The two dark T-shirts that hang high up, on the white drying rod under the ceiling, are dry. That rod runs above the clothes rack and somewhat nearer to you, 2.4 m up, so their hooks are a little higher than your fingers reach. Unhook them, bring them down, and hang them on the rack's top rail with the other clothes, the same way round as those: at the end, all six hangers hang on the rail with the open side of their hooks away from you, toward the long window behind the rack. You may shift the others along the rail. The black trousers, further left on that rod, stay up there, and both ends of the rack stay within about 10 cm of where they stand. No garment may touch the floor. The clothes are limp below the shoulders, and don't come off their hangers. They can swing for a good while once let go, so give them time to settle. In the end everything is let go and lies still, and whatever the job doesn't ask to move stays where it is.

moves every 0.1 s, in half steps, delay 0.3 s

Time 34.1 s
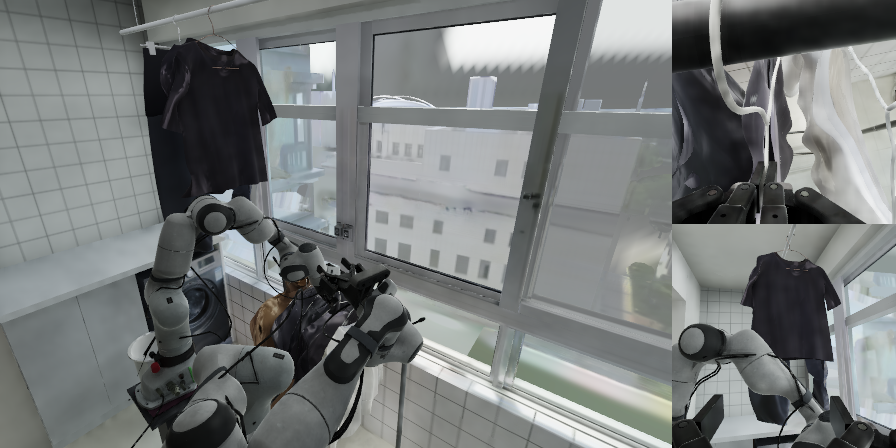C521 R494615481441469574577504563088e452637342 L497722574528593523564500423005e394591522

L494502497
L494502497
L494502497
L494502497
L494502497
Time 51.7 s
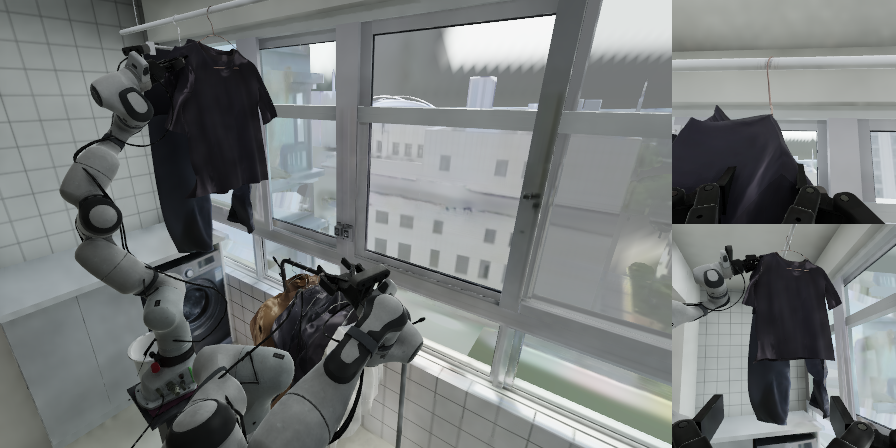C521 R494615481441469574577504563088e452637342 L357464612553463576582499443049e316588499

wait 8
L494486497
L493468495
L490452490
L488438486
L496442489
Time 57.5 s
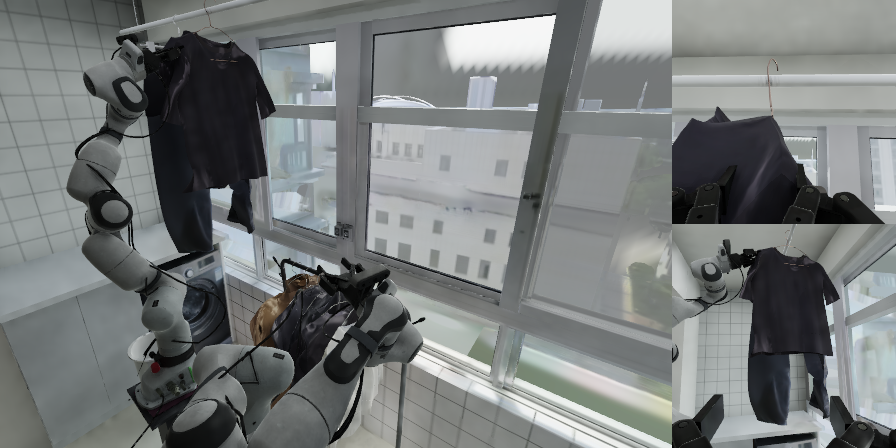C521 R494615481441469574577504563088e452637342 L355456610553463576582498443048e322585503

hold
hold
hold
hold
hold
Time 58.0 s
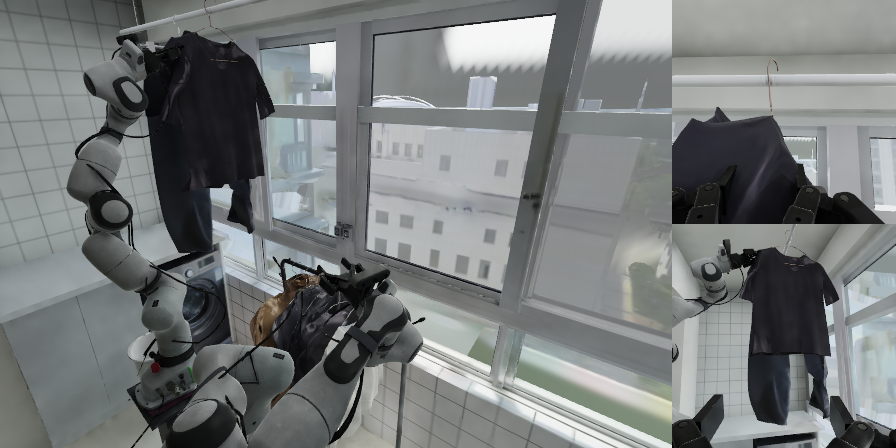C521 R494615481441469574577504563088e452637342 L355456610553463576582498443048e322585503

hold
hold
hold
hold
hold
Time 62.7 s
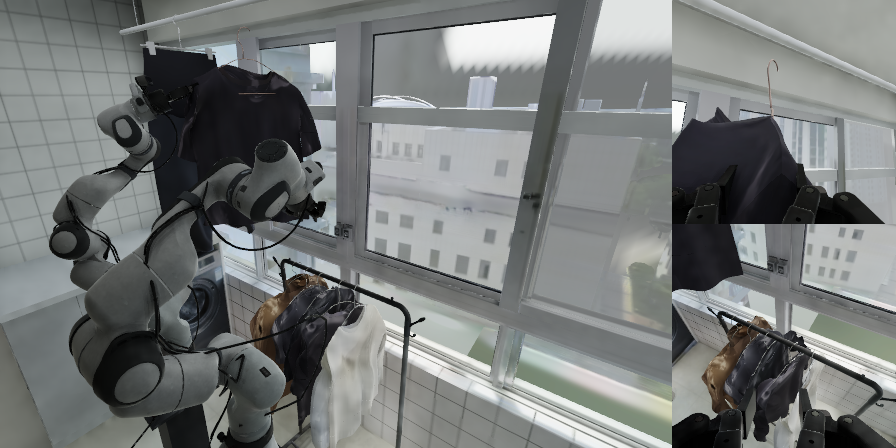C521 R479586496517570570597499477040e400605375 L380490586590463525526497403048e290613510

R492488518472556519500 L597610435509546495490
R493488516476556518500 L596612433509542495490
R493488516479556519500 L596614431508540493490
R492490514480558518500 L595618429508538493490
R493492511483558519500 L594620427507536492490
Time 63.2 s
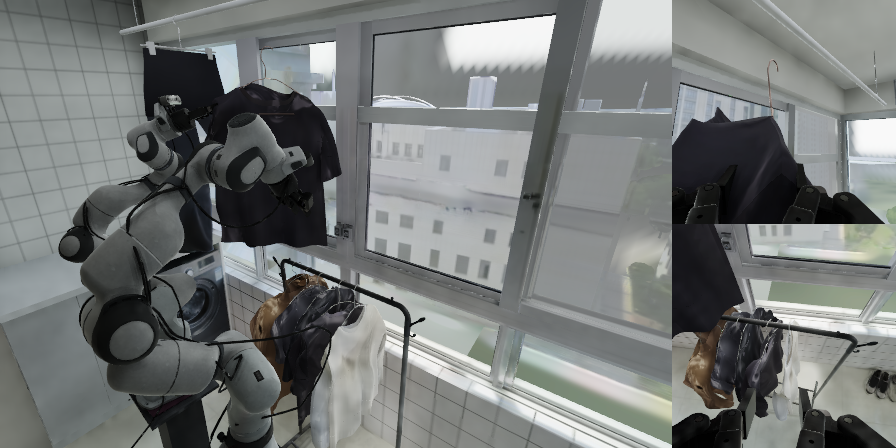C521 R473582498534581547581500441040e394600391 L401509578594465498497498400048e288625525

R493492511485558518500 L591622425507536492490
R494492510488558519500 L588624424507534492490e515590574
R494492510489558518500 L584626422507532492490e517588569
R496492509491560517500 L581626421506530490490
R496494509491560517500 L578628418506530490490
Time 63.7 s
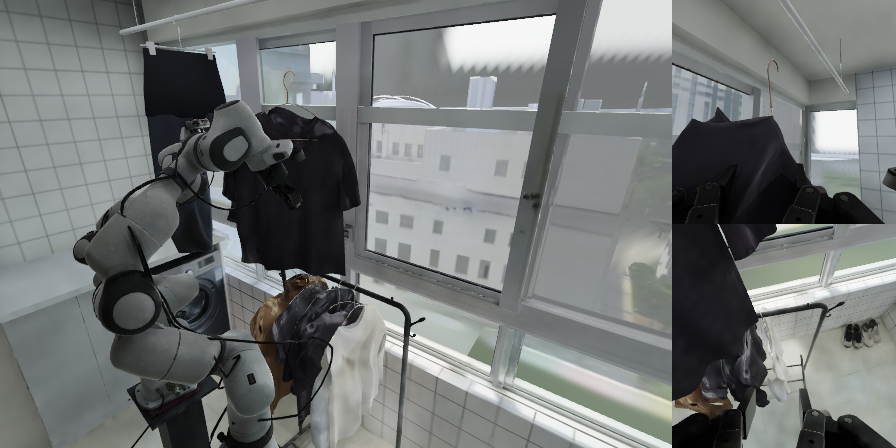C521 R469580499542586528554501416040e391597404 L422531569592465480478498402048e289636538

R498494508493560516500 L573628414506530490490
R499496510493558516500 L567628413505530488490e528592557
R501496509495558515500e543468579 L562626411505530488490e530588552
R502496511495558515500 L556626408505528488490
R502496511497558515500 L550626407505528488490
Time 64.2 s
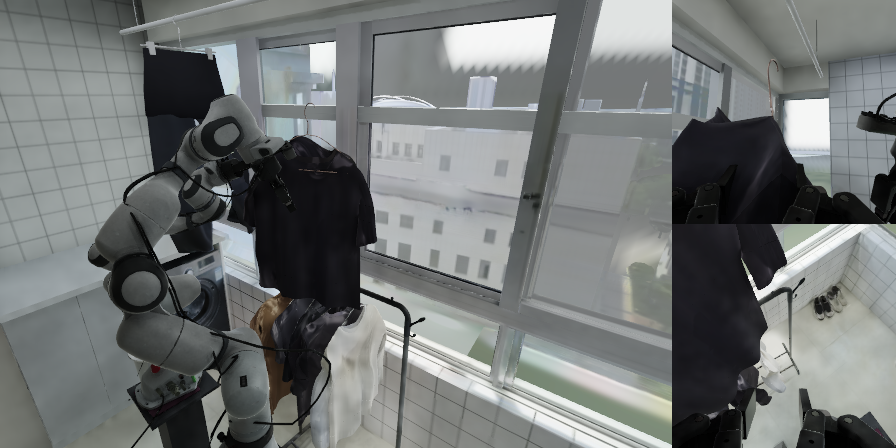C521 R465579500545589509517502401040e391595417 L440556560588466466464499407048e293647547

R504496514497558515500 L541624403504528486490
R506496515499558514500 L533624400503530485490e516572521
R508496518499558514500 L522624397503532485490
R510498522499558514500 L512624392504534486490
R511498526500556516500 L494620393504536486490e492550491
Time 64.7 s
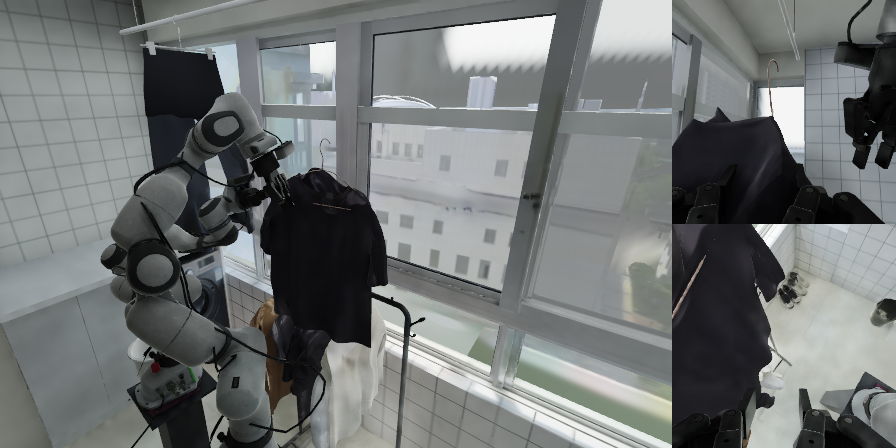C521 R463580502543590493478503403040e394594430 L453582548582466455451499413048e296656553

R512498528503554517500 L480614394502536487490
R511496526504546519500 L468592405502534487490
R508496526506536518500 L463572415502530487490
R506492518506520518500 L465536435502522487490e482502480
R502490508506508518500 L468510449505516488490e487496485
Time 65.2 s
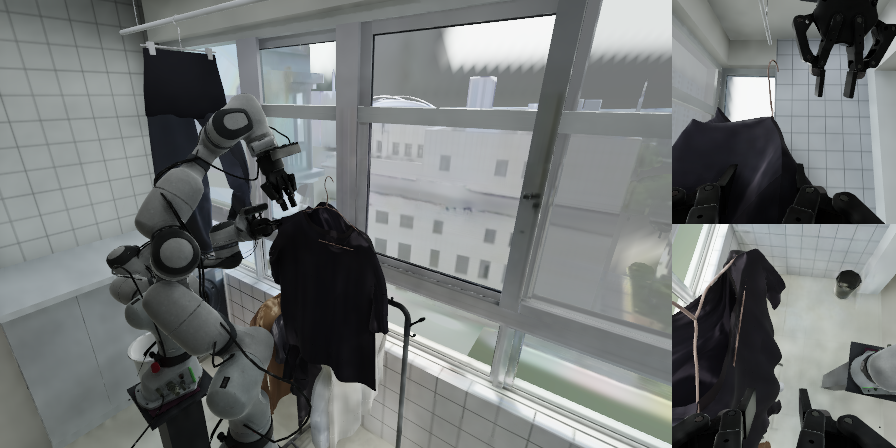C521 R464581506537590478443503418040e401592442 L458609534573465442437499422048e296662553

R499490503505500516500 L474494459505512488490
R497492499505496516500 L479492464507510492490
R498494501505496516500 L483490466504510491490
R498496501505496516500 L483490466504510491490
R503498501504496514500 L484490472503508494490
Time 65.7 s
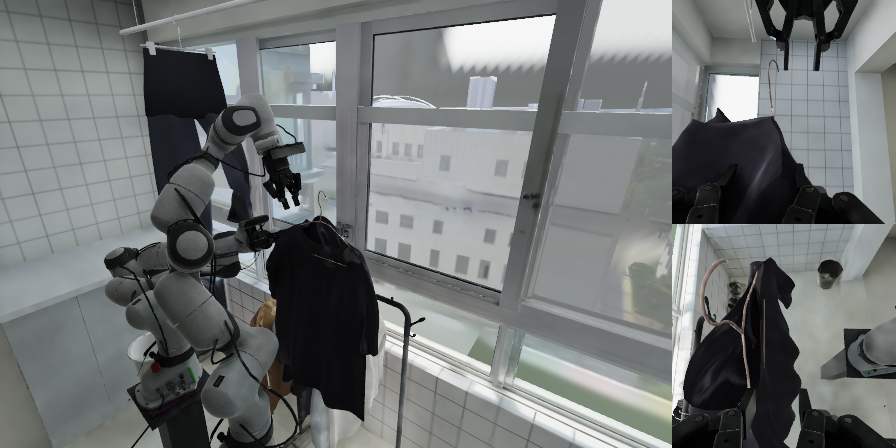C521 R465581508534591475434504425040e407591448 L456614530569463438433499426048e294663551

R504498500502496511500 L489492481501506495490
R503498501501498506500 L492494491
L496496498
R497500502 L498496501
R494502501
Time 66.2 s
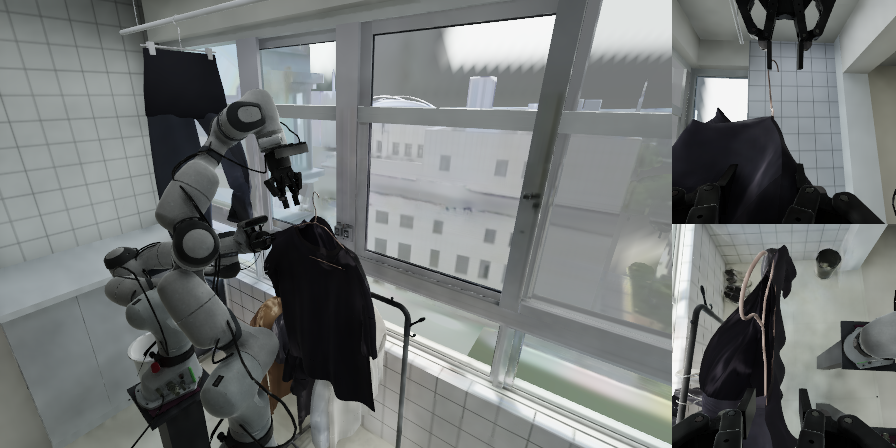C521 R465580508527594477435500424040e410589448 L454613525565462434430503429048e294662551

R496504500
hold
hold
R502504496
R503504498
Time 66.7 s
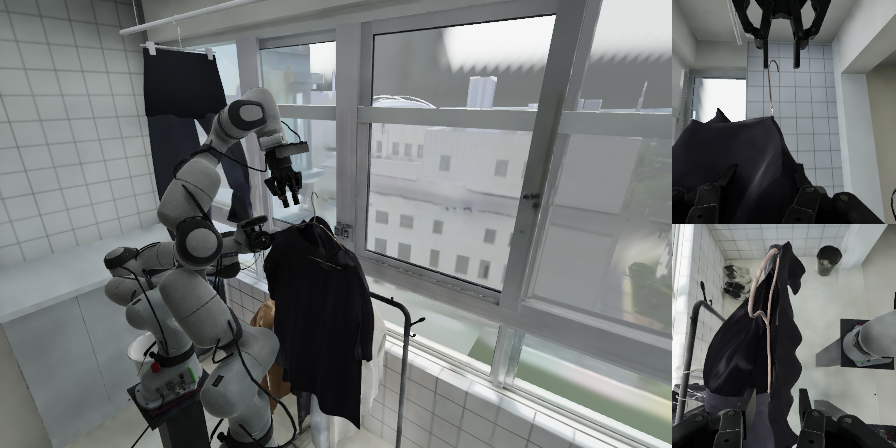C521 R464580509527594478436500423040e411589448 L454613525565462434430503429048e294662551

R505502497
R505502497
R505500497
R503500498
hold
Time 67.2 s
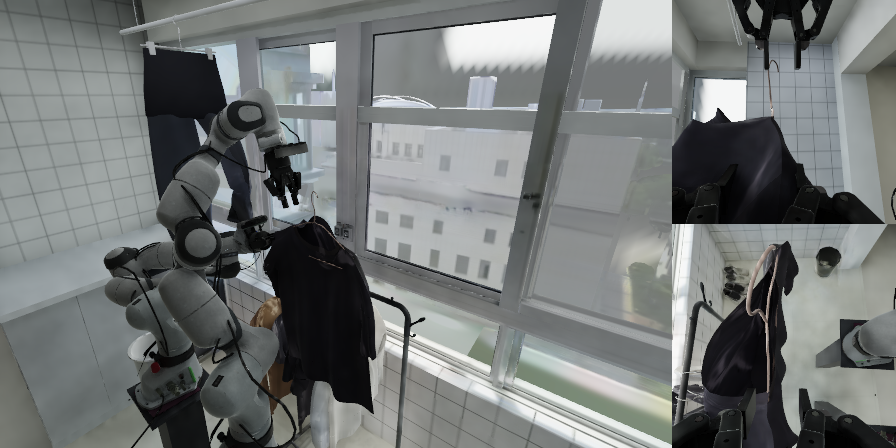C521 R464580509527593477435500424040e411589448 L454613525565462434430503429048e294663551

hold
hold
hold
hold
hold
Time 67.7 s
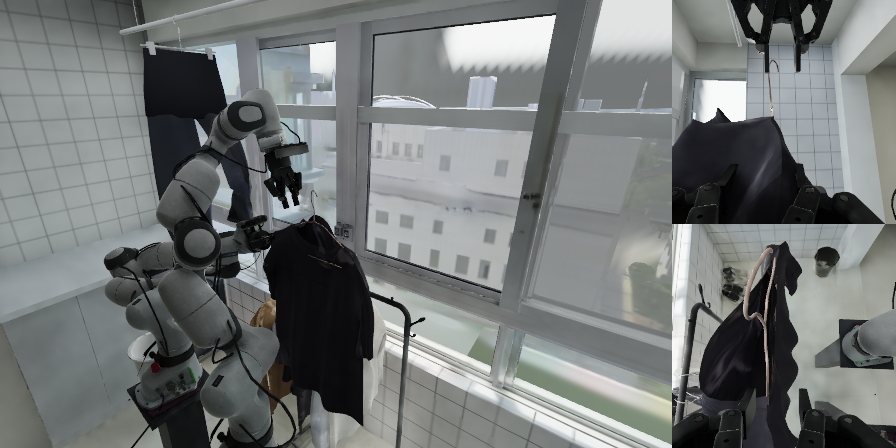C521 R464580508527593477435500424040e410589448 L453613525565461434430503429048e294663551

hold
hold
hold
hold
hold
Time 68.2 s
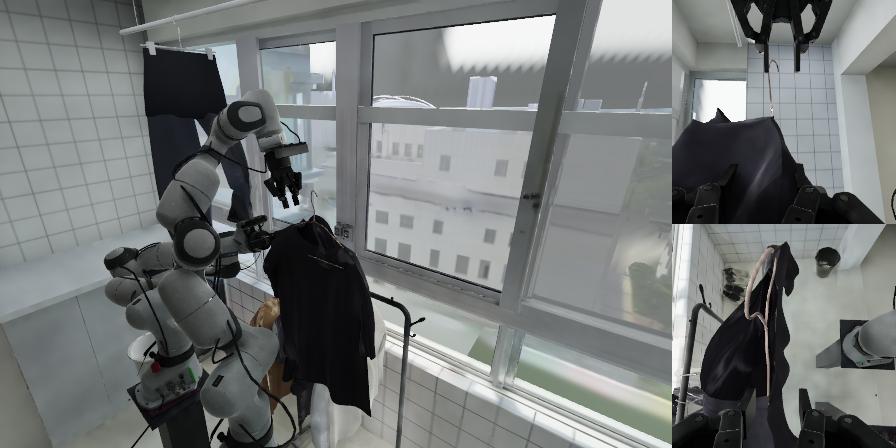C521 R465580508527593477435500424040e410589448 L453613525565461434430503429048e294663551

hold
hold
hold
hold
hold
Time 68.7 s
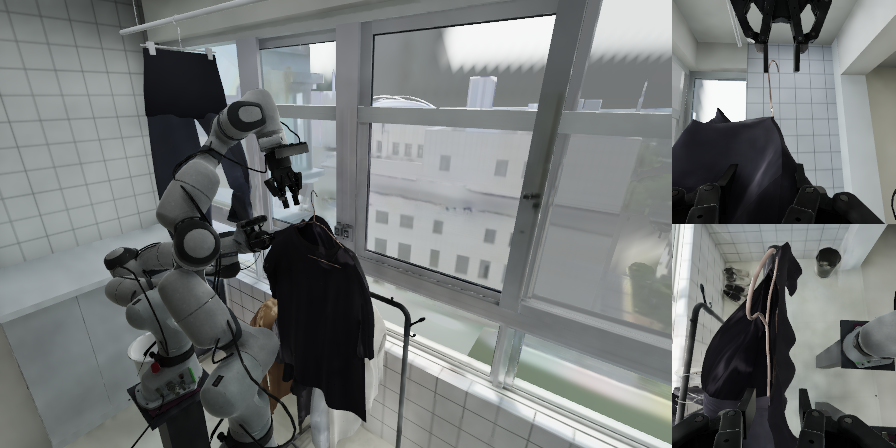C521 R465580508528593477435500424040e410589448 L453613525565461434430503429048e294663551

hold
hold
hold
hold
hold
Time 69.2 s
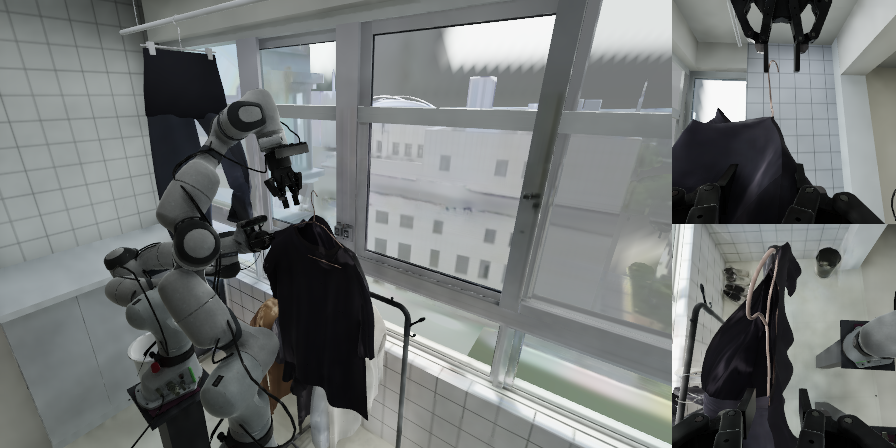C521 R465580508528593477435500424040e410589448 L453613526565462434430503429048e294663551

hold
hold
hold
hold
hold
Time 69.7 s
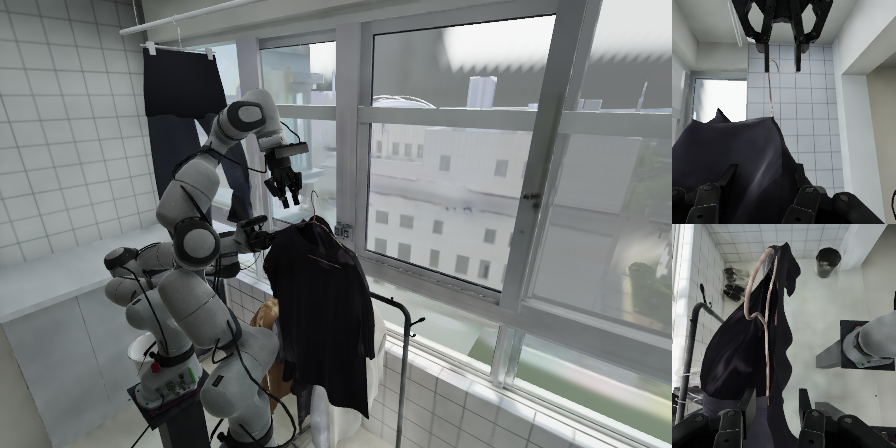C521 R465580508528593477435500424040e410589448 L454613526565462434430503429048e294663551

hold
hold
hold
hold
hold
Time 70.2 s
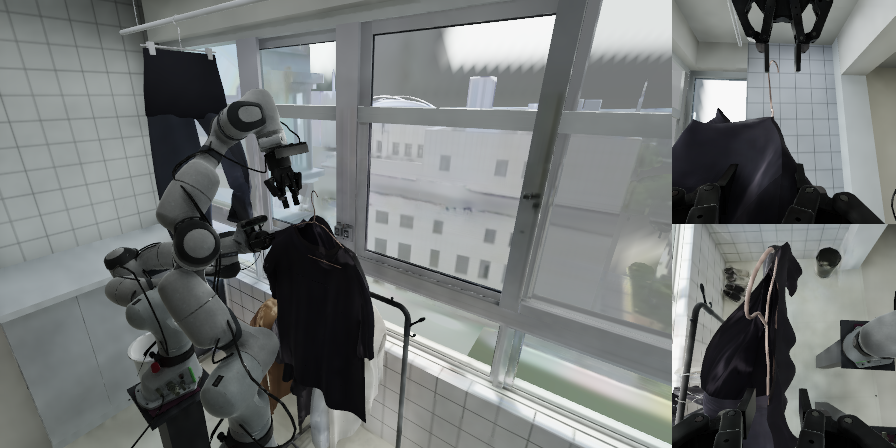C521 R465580508528593477435500424040e410589448 L454613525565462434430503429048e294663551

hold
hold
hold
hold
hold
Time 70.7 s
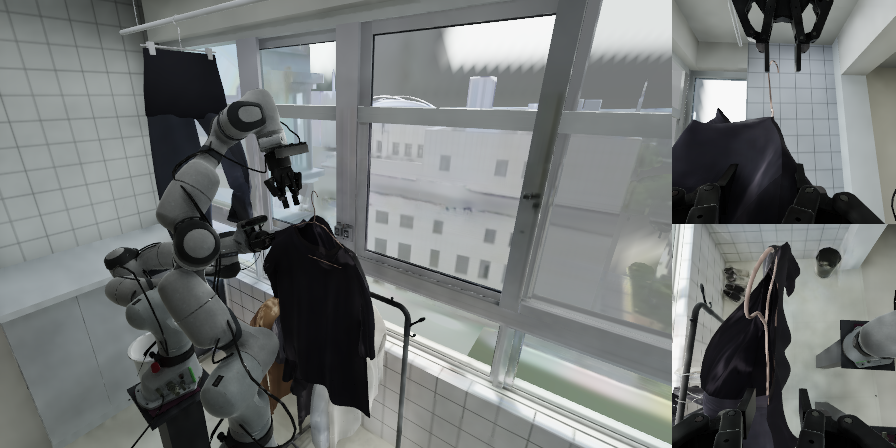C521 R465580508528593477435500424040e410589448 L454613526565462434430503429048e294663551

hold
hold
hold
hold
hold
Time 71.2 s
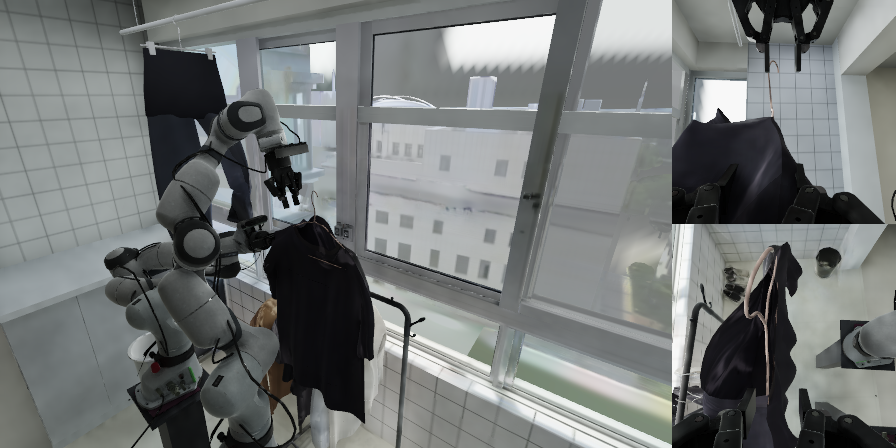C521 R465580508528593477435500424040e410589448 L454613526565462434430503429048e294663551

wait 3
R514514496
R528526493499498498500
R540540489
R545550486496496498500
R540552482495498496500
R532552479494498497500
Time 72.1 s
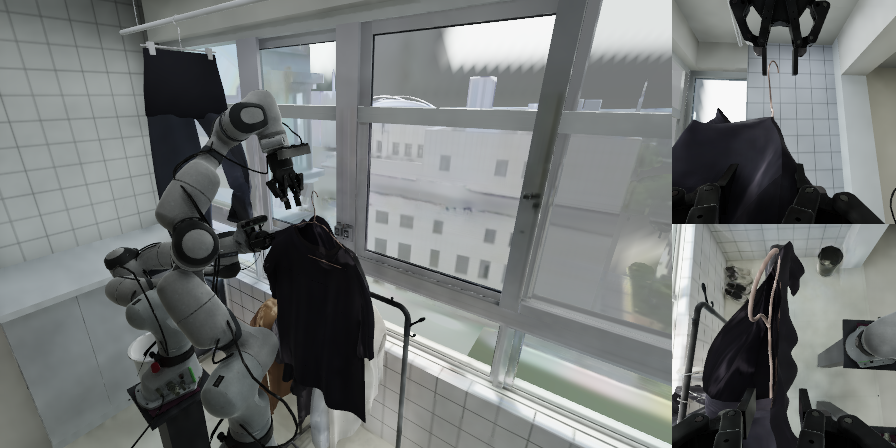C521 R468582509527594479436501423040e409589447 L454613526565462434430503429048e294663551

R524550477493500495500
R517550477494500494500
R515548478494500494500
R514548476495500496500
R510534481495500496500
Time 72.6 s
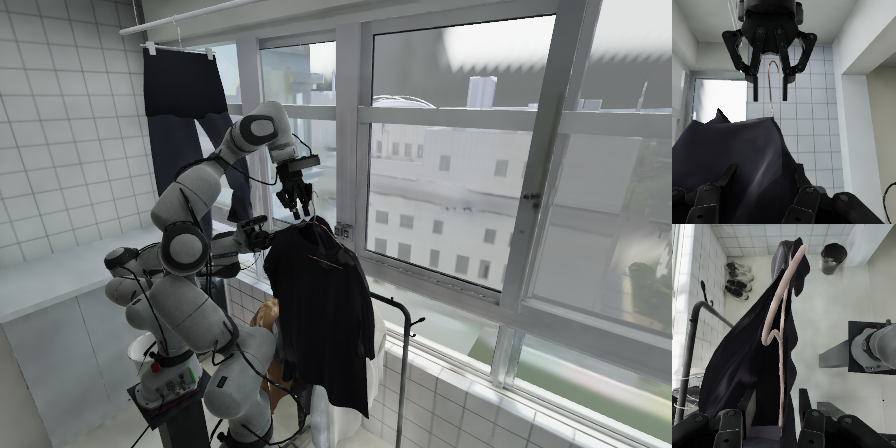C521 R473591507526594479437500423040e403591444 L454613526565462434430503429048e294663551

R507520484
R504510491
R500504493
R501502495
R500500496
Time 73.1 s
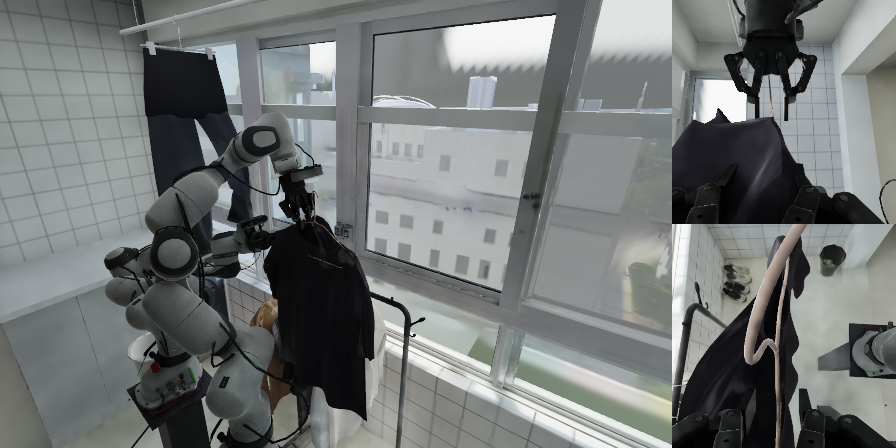C521 R475597505527594478436500423040e399593442 L454613526565462434430503429048e294663551

hold
hold
hold
R503498498
R503498498
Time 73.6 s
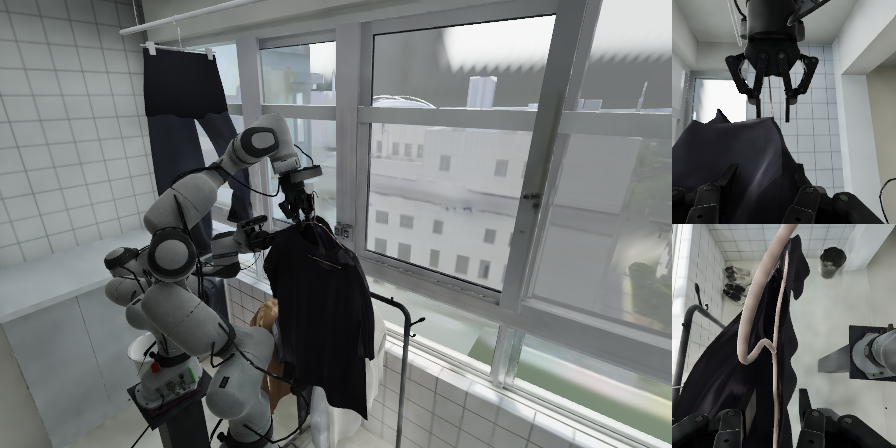C521 R475597505528593477437500422040e397594442 L454613526565462434430503429048e294663551

R505498497
R503498498
R503498498
hold
hold
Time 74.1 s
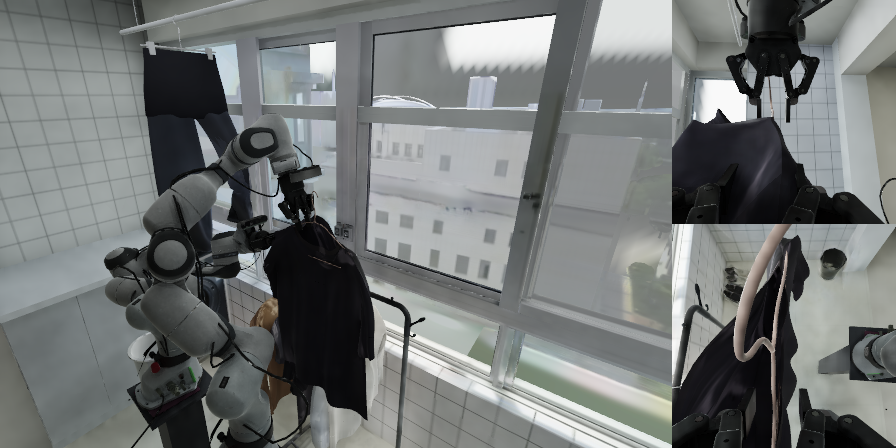C521 R475597504528593477437500422040e397594442 L454613526565462434430503429048e294663551

R501500502500500500460
R499500503500500500460
R499500503500500500463
R499500503500500500473
R499500503500500500482
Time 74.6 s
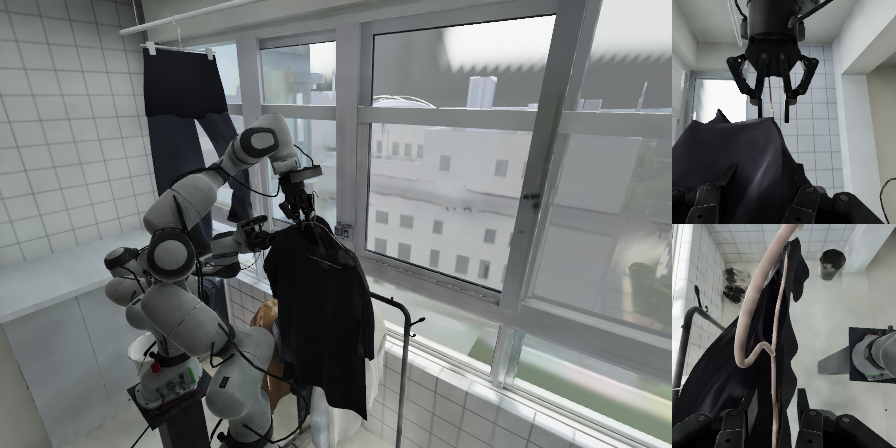C521 R475597504528593477437500423032e397594442 L454613526565462434430503429048e294663551

R499500503500500500492
R498500501500500500495
R498500501500500500495
R498500501500500500495
hold
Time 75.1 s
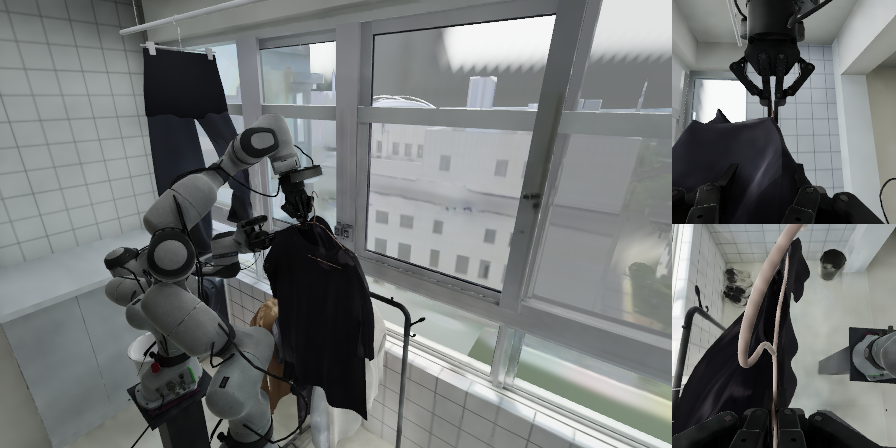C521 R475597504528593477437500423006e397594442 L454613525565462434430503429048e294663551

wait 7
L500500500500498500540
L500500500500498500540
L500500500500498500540
L500502500500498500533
L500502500500498500525
R502496499 L500502500500498500516
R502496499 L499500498500500500508
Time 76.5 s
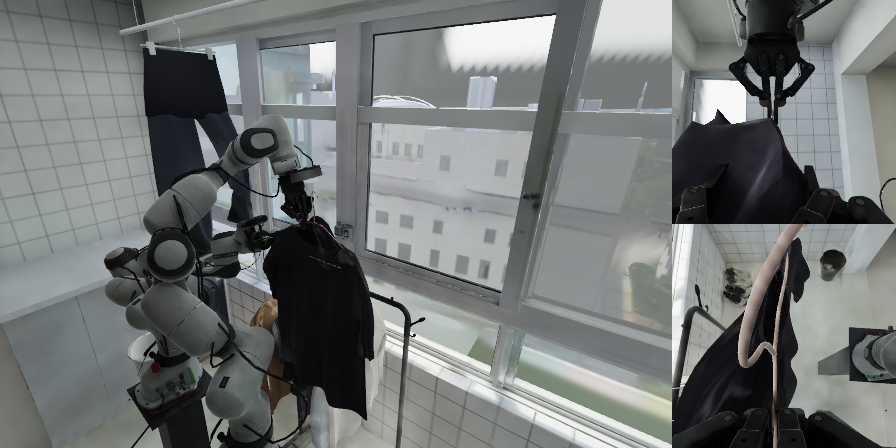C521 R475597505529593477437500422006e397594442 L454613526565462434430503429072e294663551

R502496499
R502496499
R502496499
R502496499
hold
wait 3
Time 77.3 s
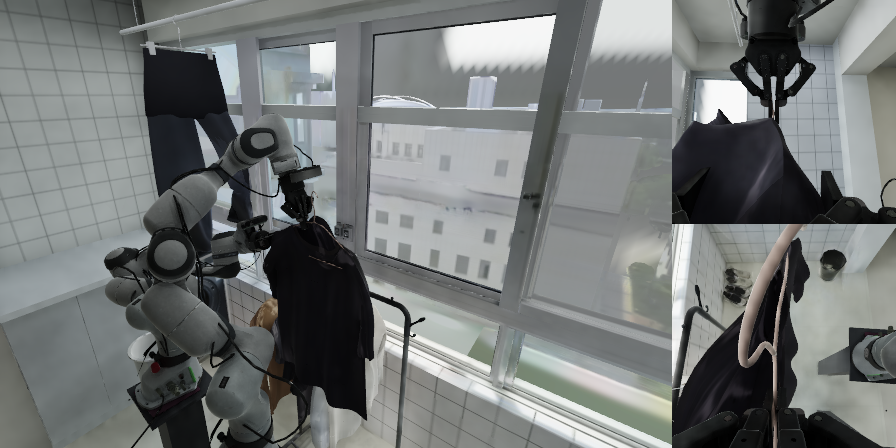C521 R475597504529593477437500423006e397594442 L454613526565462434430503429088e294663550

hold
R502502496 L482510517
R508502493 L466520533
R512502489 L447530552e449460435
R515502487 L434540566e443446422
R519520480498494501495 L436546569
R521538476498490501495 L442550568
R520582467497476499495 L455548558503500505500e475414448
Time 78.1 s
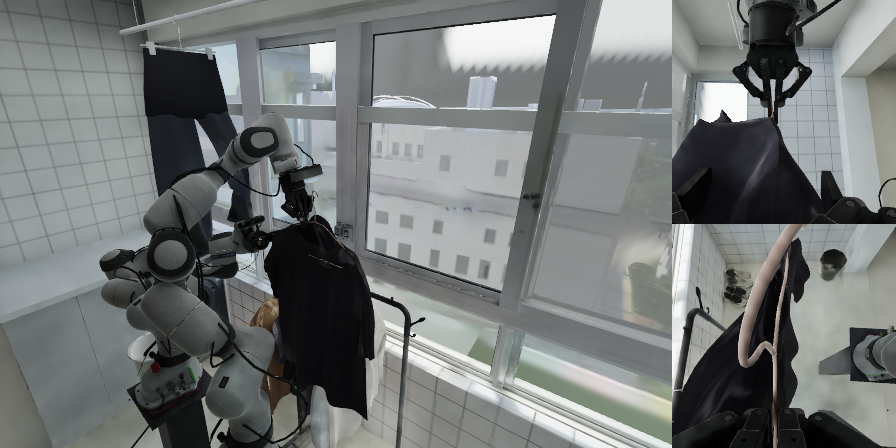C521 R476596504529593477436501423006e397594442 L448614530564460435430504429088e290662545

R517618458499466498495 L463544549505502504500e484408461
R508646449498456497495 L465544548506502506500
R498662441498452497495 L464544550506502506500
R491660440500446496495 L461542552
R487656445501444495495 L458542554e499430478
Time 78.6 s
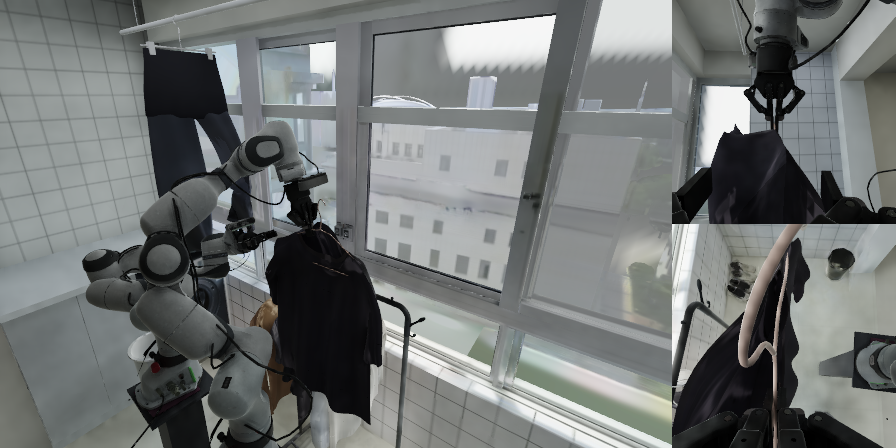C521 R480605501529594480444499417006e393596437 L438619539565459436431504428088e283657534

R482636453504440495495 L467536540e503432485
R480618461504440495495 L480530525
R479594471505438497495 L494522513
R478576478505438497495 L500516507
R481558488505436497495 L500512507e510448501
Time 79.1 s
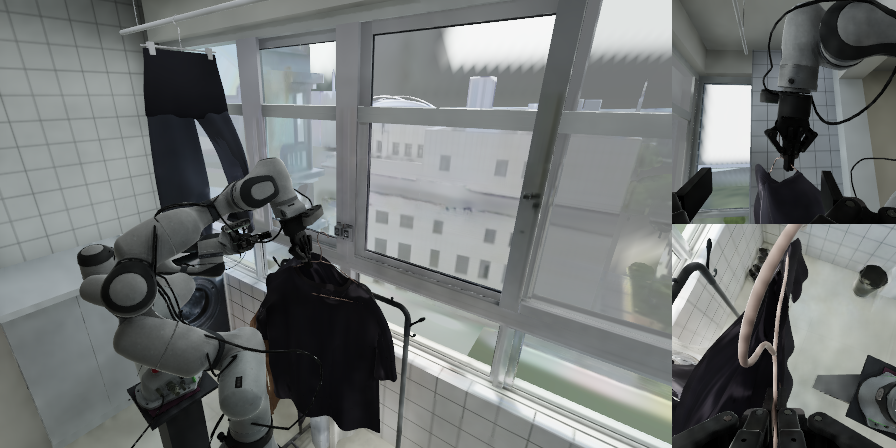C521 R477631493534593489476497403006e380606418 L431624548565460435431504428088e282650530

R484546493506436499495 L500508507e510450501
R490538499506436499495 L501508506
R493532504504436500495 L502506503
R501532506504436500495 L503502501
R509536508504436500495
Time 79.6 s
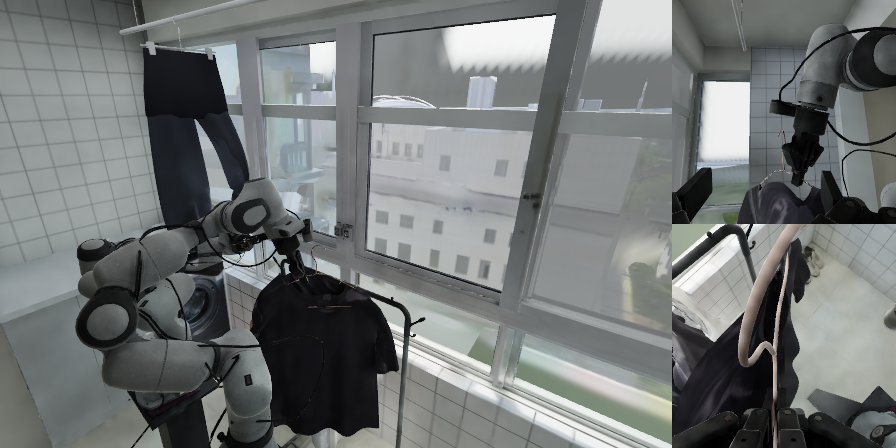C521 R474639491536593503513498401006e377612402 L430626548565462434430504428088e282644529

R527552510505436501495 L500494500
R540568509504436502495 L499494498
R561598513504442502495 L499494498
R574622517502448503495 L499494498
R583642524501458502495 L499494498
